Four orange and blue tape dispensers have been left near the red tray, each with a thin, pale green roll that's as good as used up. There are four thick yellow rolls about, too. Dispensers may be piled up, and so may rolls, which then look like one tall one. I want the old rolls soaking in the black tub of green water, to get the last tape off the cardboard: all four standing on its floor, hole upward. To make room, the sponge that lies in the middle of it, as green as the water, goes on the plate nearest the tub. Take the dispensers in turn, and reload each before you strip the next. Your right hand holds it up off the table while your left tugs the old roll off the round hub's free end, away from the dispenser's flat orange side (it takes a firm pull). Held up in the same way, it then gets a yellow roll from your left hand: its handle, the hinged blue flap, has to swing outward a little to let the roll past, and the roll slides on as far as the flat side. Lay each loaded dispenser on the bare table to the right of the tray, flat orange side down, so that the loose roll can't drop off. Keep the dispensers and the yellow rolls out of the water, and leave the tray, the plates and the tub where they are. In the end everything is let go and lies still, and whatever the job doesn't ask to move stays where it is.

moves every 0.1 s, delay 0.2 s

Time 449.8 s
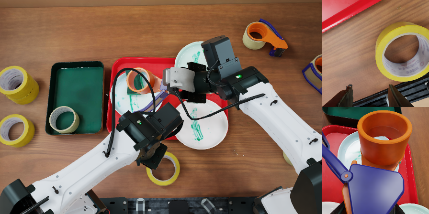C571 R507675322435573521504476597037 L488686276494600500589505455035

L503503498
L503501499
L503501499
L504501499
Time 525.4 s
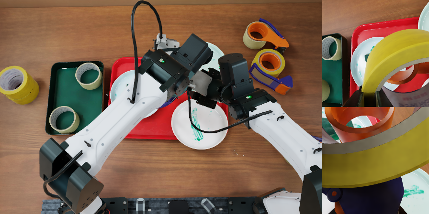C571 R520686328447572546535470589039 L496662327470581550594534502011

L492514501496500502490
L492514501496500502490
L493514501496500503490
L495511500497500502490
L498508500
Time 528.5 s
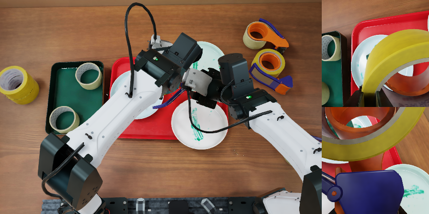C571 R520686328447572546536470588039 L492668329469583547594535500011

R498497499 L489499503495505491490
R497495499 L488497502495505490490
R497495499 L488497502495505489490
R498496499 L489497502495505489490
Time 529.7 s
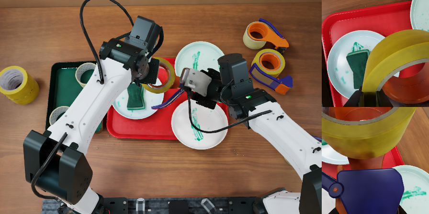C571 R519686328446572544535471589039 L487673334500594533599505486011

R502500502 L500497499501502497490
L501496499
L500495498
L499495497
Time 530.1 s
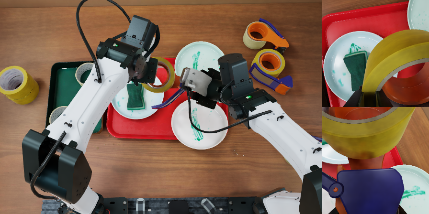C571 R519686328447572545535470589039 L487673334504594533599501484011

L500495498
L500494498
L499494498
L499494498
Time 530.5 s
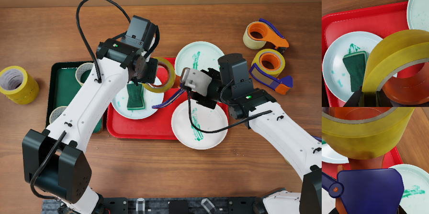C571 R519686328447572545535470589039 L487674334505594533599501484011

L500494498
L500495499
L501497499
hold
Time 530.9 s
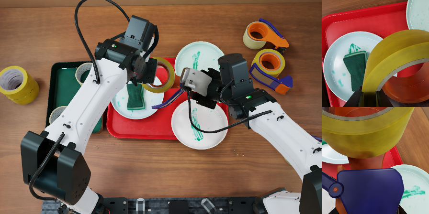C571 R519686328447572545535470589039 L486673334505594533599501483011

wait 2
L501503502498500499490
L501507504497501498490
L501511506496501497490
L502515508495502496490
L503515508496502498490
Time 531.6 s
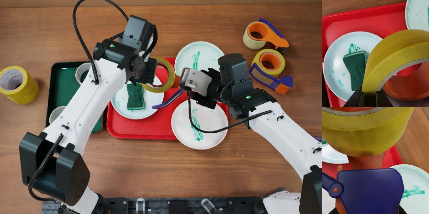C571 R519686328447572545535470589039 L486672334507594533599499483011

L503514507496502499490
L503512507497502500490
L502512507
L502511507498501501515
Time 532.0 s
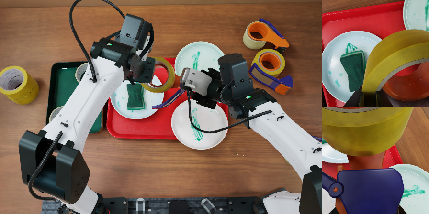C571 R520686328447572545535470589039 L486673334510595531598496483011

L502511507498501501515
L501509506498500501512
R498498500 L502504504
R495497498500498503490 L501500503
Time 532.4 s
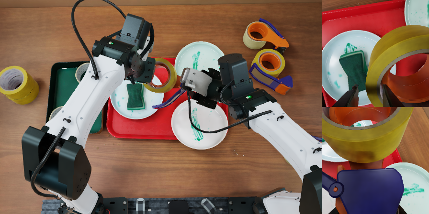C571 R520687328449573546536470588039 L486675335509595529598496482025

R495497498500498503490
R496498498500498502490
R496499497
R497499498 L499492496
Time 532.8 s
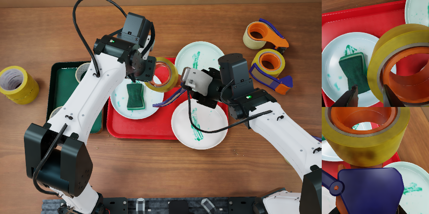C571 R520686329449572546536469588039 L486675336509595529598496482025

R498500498 L497482493
R498500499 L494474492
L492469492
L482465492505499500500
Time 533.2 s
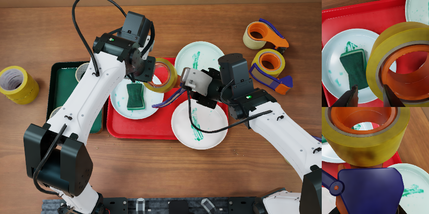C571 R520686328448572546536470588039 L486674335508596527598496482025

L474462492507499500500
R509488500498502500490 L467459492508500501500
R518476499495504500490 L464460492508500502500
R521466501496505501490 L468466492507501502500
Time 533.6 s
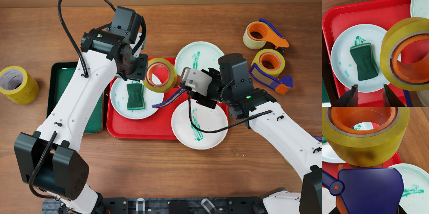C571 R520686328448572545535471589039 L480667333507596527599497484025

R525455506499506502490 L480476494506502502500
R527454505498507502490 L492483495505502501500
R531459503496507502490 L498488495503502500500
R521471503498504502490 L499489495503501500500
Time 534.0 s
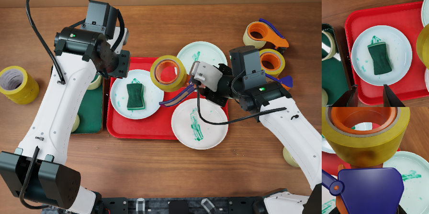C571 R527679326451577541541479589039 L471660332505595531599500485025

R523473502497504502490 L499489495503501500500
R527474499495505501490 L499489496503500500500
R534471500494506501490 L499490496
R524476503498503501490 L499493497
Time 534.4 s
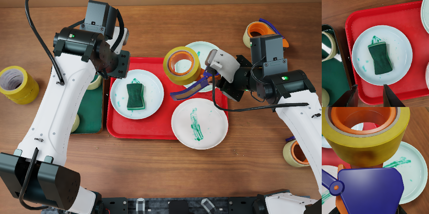C571 R536670326454580538549487586039 L470660331505595531599500484025

R524481502496503501490 L500497499
R528485499492503501490
R536486500490505501490
R526490504495502501490
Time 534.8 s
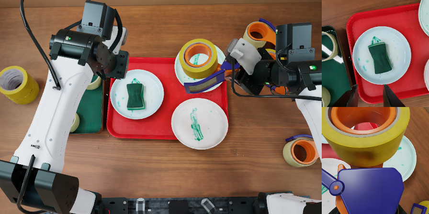C571 R545661325457582537556493582039 L470658331506594533599500484025

R526492502494502501490
R529494499491502502490
R538493500489504502490
R527496502494502502490
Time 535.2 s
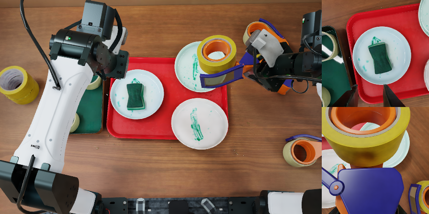C571 R556656325459585532563502577039 L470657331506594533599500484025

R527499502494502502490
R530501498491502503490
R539502499488504504490
R528504501492502503490
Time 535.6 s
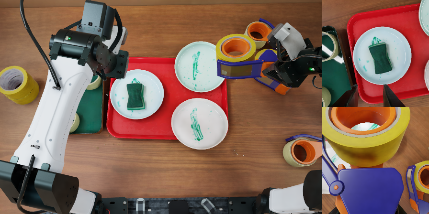C571 R566653325460588527570510571039 L470657331505594533599500484025

R526507501496501503490
R529509498497502503490
R537510497496503504490
R528510498496501503490
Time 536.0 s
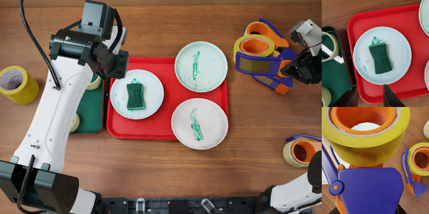C571 R577653325461589523575517564039 L470657331505594533599500484025

R525514498497500504490
R527516498497501505490
R535519496497503506490
R525516497497501506490
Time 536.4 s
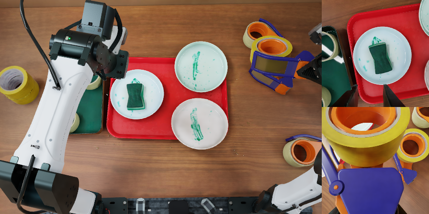C571 R589655325461589523579519558039 L470657331505594533599500484025

R522517497498500506490
R523519498499500506490
R529523498499502506490
R523520497499501505490
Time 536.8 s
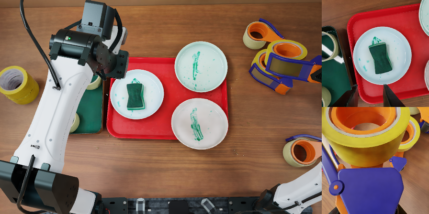C571 R599660324461589523582522553039 L470657331505594533599500484025

R522521499502501504490
R522523499505500504490
R527531496505502505490
R516531492501500507490
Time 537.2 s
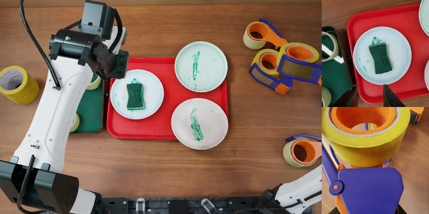C571 R609665324462588528585521549039 L470657331505594533599500484025

R514534493502500507490
R514535495505500507490
R519539495508501506490
R511532493505500507490
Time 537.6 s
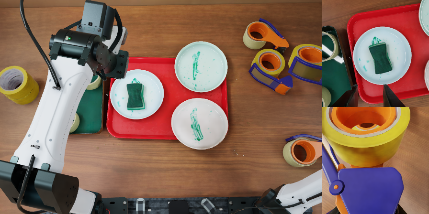C571 R619672324465587535587516546039 L470657331505594533599500484025

R509534493505499507490
R510536495507499507490
R515542495508501507490
R507536492504500508490
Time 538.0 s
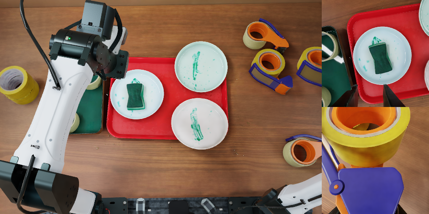C571 R627680324469584544589510543039 L470657331505594533599500484025

R505537493504500508490
R506538496507500506490
R510544495508501506490
R502538491504500508490
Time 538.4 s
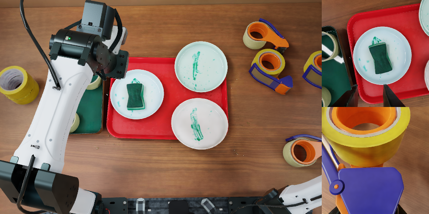C571 R635689324472581552591505541039 L470657331505594533599500484025

R497537492503499508490
R495534495504498507490
R494534496504498507490
R492533493502498508490
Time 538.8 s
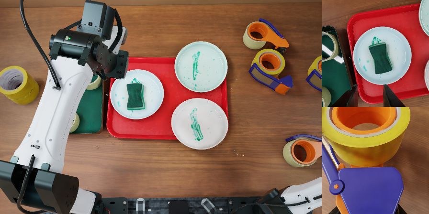C571 R641699323475578558593502538039 L470657331505594533599500484025

R489530493501498508490
R488526493501498507490
R487524494501498507490
R486523493500498508490
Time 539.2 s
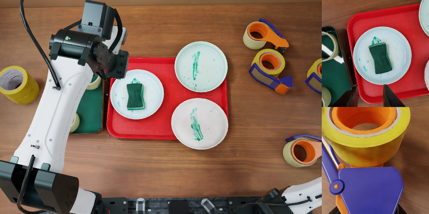C571 R643705324476576560593501537039 L470657331505594533599500484025

R486523493500498508490
R486523493500498508490
R486523493500498507490
R486522492500498507490
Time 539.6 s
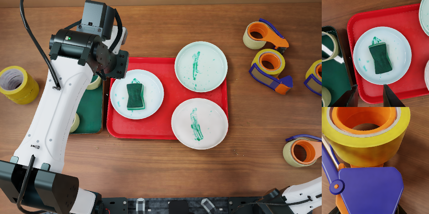C571 R643709324476576560593500537039 L470657331505594533599500484025

R486519492500498508490
R486516492500498508490
R486514493500498507490
R486513493500497507490
